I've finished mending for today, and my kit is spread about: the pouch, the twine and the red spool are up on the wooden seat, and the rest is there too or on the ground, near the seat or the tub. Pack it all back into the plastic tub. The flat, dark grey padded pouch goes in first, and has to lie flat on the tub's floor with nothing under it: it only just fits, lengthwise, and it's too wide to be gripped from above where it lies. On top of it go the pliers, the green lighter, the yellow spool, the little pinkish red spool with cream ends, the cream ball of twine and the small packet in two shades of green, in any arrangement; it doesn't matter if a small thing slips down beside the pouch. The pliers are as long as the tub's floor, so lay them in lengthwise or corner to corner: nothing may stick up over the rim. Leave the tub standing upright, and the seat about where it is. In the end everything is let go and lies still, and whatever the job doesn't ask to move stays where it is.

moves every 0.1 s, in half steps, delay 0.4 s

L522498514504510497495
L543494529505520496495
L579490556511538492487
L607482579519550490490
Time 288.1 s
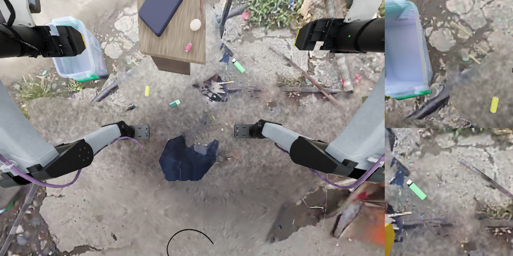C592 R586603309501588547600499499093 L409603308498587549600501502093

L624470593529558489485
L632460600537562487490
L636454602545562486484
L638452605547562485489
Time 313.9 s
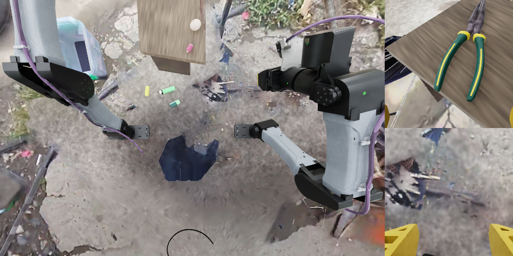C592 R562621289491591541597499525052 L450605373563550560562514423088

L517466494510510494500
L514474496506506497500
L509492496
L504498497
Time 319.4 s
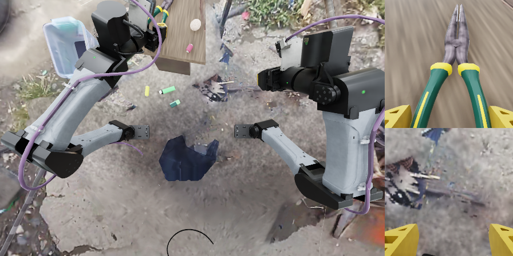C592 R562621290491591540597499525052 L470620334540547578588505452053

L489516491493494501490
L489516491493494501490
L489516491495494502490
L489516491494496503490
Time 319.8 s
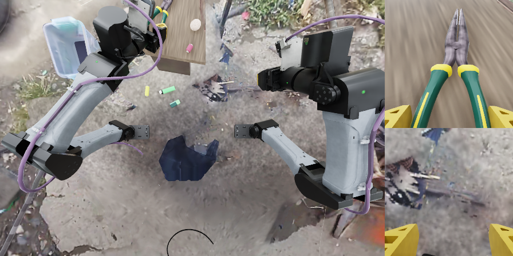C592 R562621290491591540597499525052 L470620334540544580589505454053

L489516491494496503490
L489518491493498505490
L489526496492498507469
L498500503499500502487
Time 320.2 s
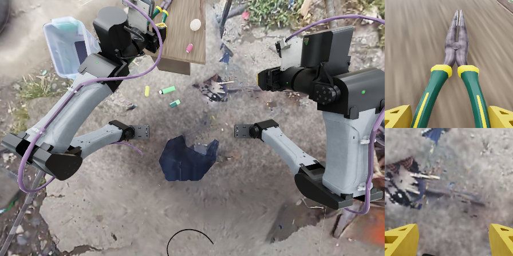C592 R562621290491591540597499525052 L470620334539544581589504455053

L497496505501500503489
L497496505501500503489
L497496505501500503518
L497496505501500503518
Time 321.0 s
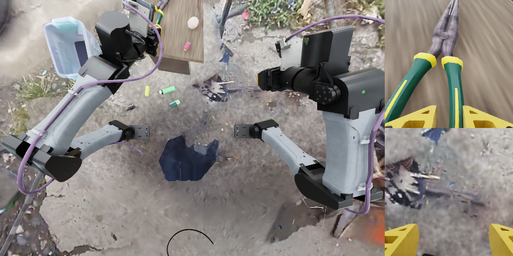C592 R562621290491591540597499525052 L469623332538547580590503456021

hold
hold
hold
hold
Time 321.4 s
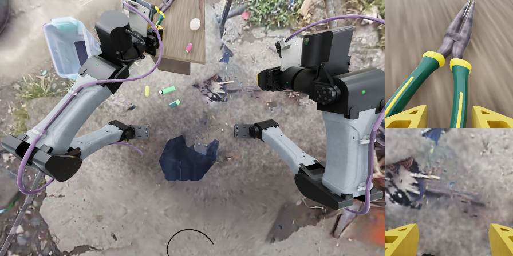C592 R562621290491591540597499525052 L469623332538547580590503456029

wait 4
L501486498
L501474498
L499456497494504506500
L500440496490506513500
L502410501479518525512
L502390501470526536512
L500394500462534538523
L499420486457538540517
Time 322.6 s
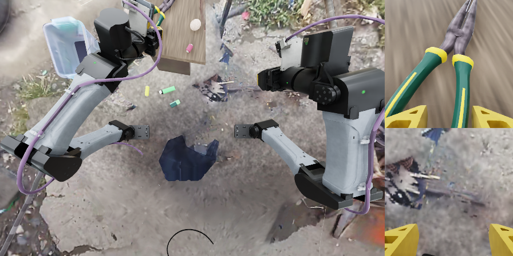C592 R562621290491591540597499525052 L468622331536552577589504456029

L496460470455536535517
L497482464457532528509
L497500460468524516500
L502500464481518505500
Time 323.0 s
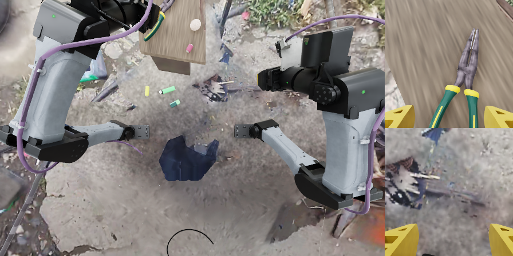C592 R562621290491591540597499525052 L468603337531566568584513448052

L504502468489512499500
L512488484498508495500
L515480494505506491500
L516478500506506490500
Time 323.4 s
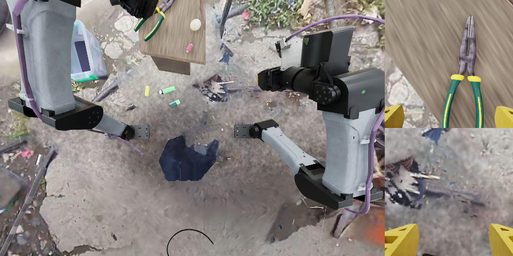C592 R562621290491591540597499525052 L466599336527582551576515436065

L515476502508506491500
L512478502508504491500
L509480505508502493500
L506484506507500495500
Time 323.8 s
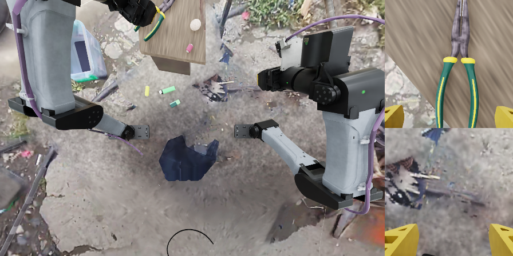C592 R562621290491591540597499525052 L465602333526585546574513434065

L503484506506500497500
L503484506506500497500
L503488504505500498500
L501496503
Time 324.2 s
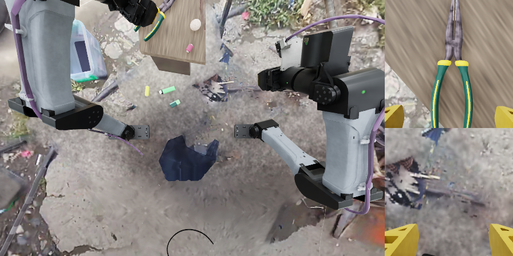C592 R562621290491591540597499525052 L467601332529584545573511432065

hold
hold
hold
hold
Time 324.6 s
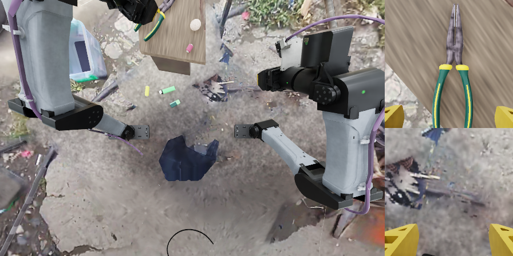C592 R562621290491591540597499525052 L467599333530583547573512432065

L507522508495500504500
L513542519490500506500
L523572533482500511500
L530602549474498513500
L533618551471498516500
L529614542471498516500
L517588523476498514500
L509568512480498512500
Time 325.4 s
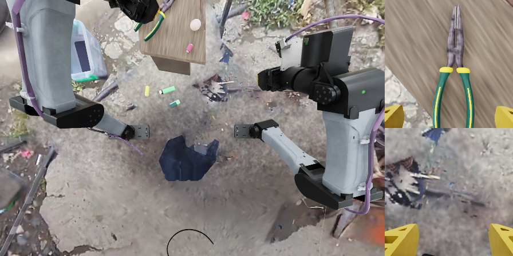C592 R562621290491591540597499525052 L468601335530584546573511432065

L502558501481498510500
L500554496480498512500
L498554495482498511500
L497556494482496511500
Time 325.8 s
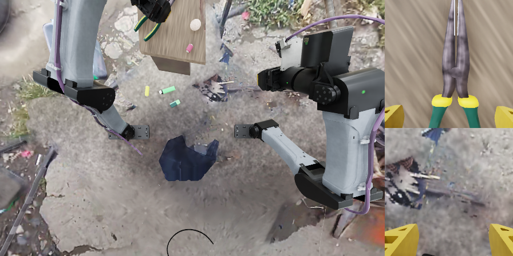C592 R562621290491591540597499525052 L473616342526590536571507430065

L496556491482498511500
L496560491483498509500
L497558494486498508500
L497554496489496508500
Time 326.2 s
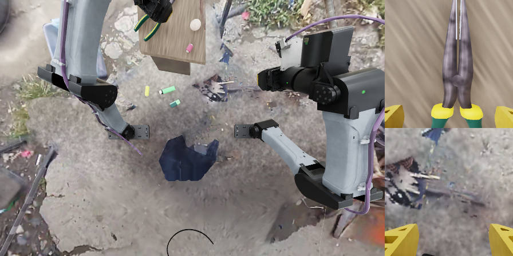C592 R562621290491591540597499525052 L473618343525590534571507430065

L498534499493496505460
L499528497494498506460
L498528499494496506460
L496530500493496508460
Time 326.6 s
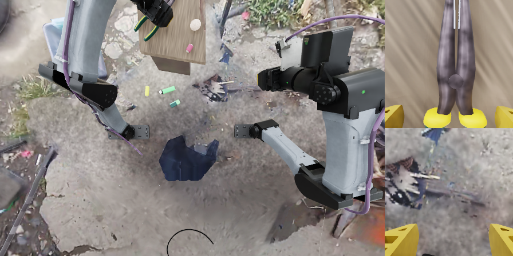C592 R562621290491591540597499525052 L473623342523592530571505430065

L496530500493496508460
L496530500493496508460
L496504495493496505490
L494478494493496505490
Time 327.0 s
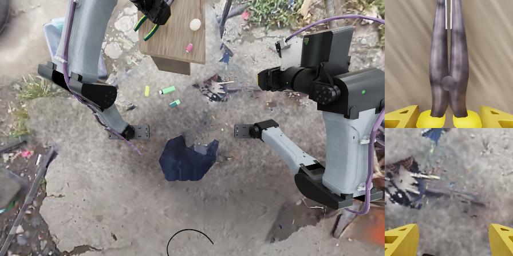C592 R562621290491591540597499525052 L474623342524592530571505430041

L481452489504500505490
L469432478519504504490
L441444462538508505490
L424440460563512503490
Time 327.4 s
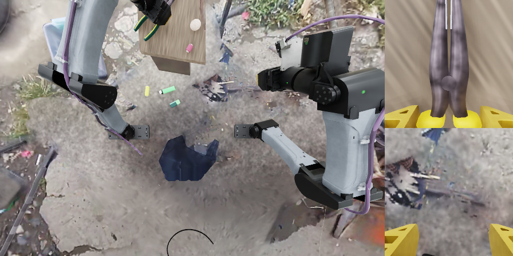C592 R562621290491591540597499525052 L474623342523592531571505430041

L415432475586512498490
L411424507602510493490
L394436530601496488490
L380448534591484485490
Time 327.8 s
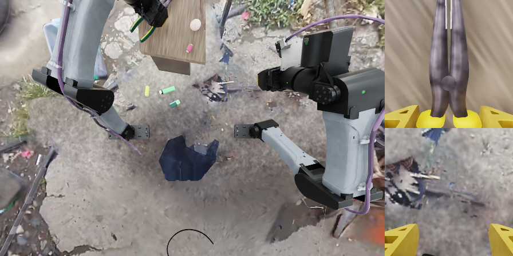C592 R562621290491591540597499525052 L469622337521592533569510429041

L366454535569468475490
L363452531552460465490
L363454531528448454490
L365468523511440444490
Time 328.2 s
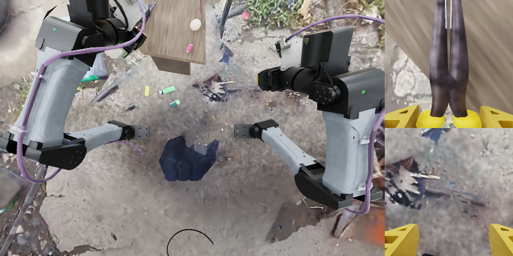C592 R562621290491591540597499525052 L451622328522575562569533436041

L366484519498430439490
L365502516490424437490
L360512516486418444490
L358512512486414451490
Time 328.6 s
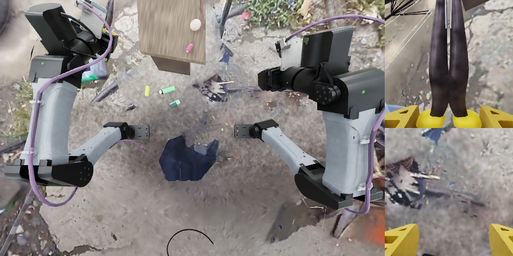C592 R562621290491591540597499525052 L424624330509563577588530464041

L360508508493416464490
L358508507495418476490
L371508505497428489490
L381502507499436497490
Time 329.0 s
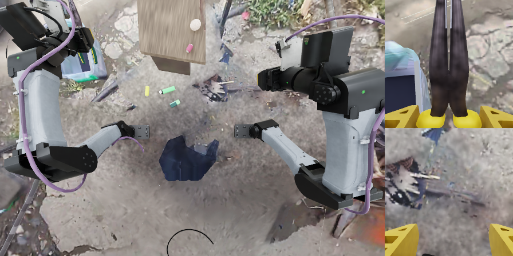C592 R562621290491591540597499525052 L400630331494569572600503505041

L407492507504450505490
L420482512507460508490
L441470515510474510490
L454462520512484511490
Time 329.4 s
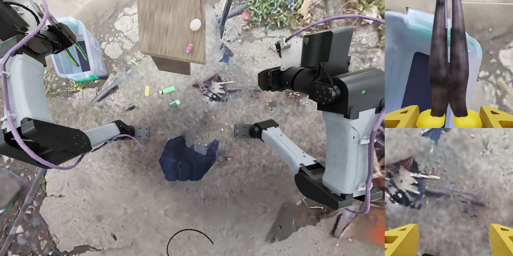C592 R562621290491591540597499525052 L380636330477576561590493542041

L467458523513490510490
L470458525514492508490
L473458524514494508490
L473460524514494508490
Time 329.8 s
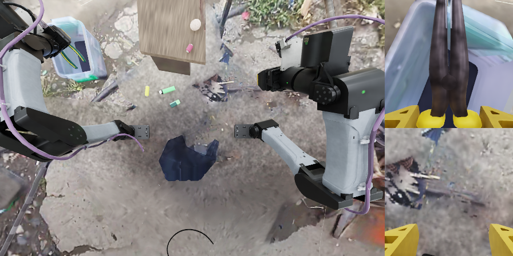C592 R562621290491591540597499525052 L372640329468579553582495557041

L478466519511496509490
L484480512507496504490
L493492505
hold
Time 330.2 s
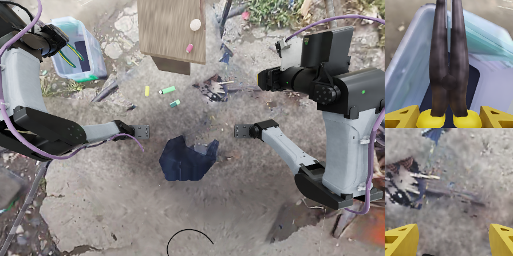C592 R562621290491591540597499525052 L370638329466577553581495559041

hold
hold
hold
L501528498
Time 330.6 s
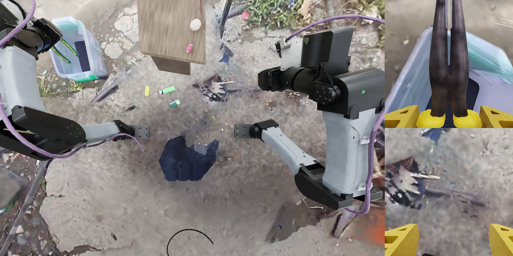C592 R562621290491591540597499525052 L367635332463574556580495560041

L501558498
L502582497
L505604491496502500490
L505600491
L501588494
L499580497
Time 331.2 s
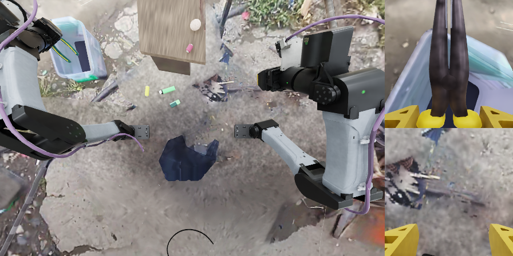C592 R562621290491591540597499525052 L367637332462573557580495560041

L501578498
L502570497497502498490
L504562493491502495490
L504552493485502489490
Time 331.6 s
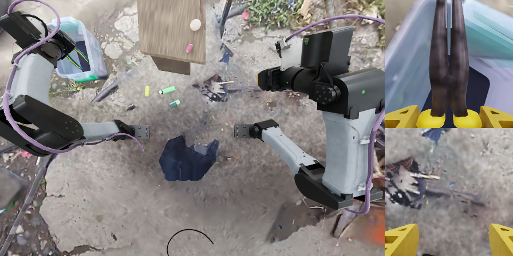C592 R562621290491591540597499525052 L367651331463574555579495560041

L508550491478504486490
L509550492474504481490
L514548487470506476490
L519554479466506471490
